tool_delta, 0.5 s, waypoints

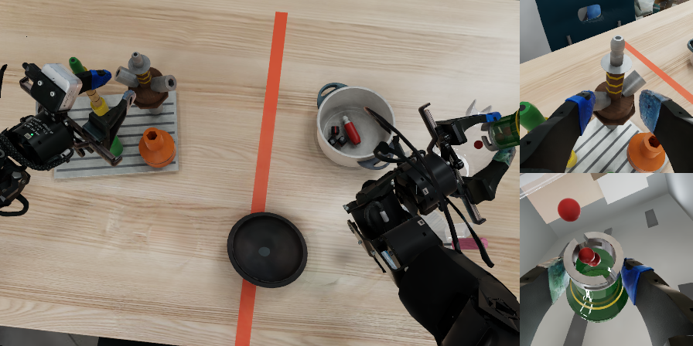R 307 746 297, 84 5 54, -47 -43 77, 40. L -183 746 364, 62 29 72, 76 0 -65, 37. Camera 897, 0 95 31, 100 0 0

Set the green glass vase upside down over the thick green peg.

R501505494499490491485 L500500500500500500501
